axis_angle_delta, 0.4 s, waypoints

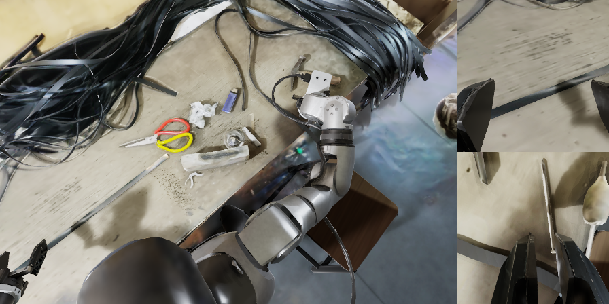R 164 -471 35, 22 -39 -89, -85 -52 2, 15. L 290 276 116, 71 -33 -62, -36 -93 9, 80. Camera 49 -93 711, 22 -18 -96, -63 -77 0

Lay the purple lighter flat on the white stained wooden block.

right position: 12.8 10.6 1.8; rotation: -0.46 -0.48 -0.75 2.9; gripper: 3.6
left position: 0.0 0.0 0.0
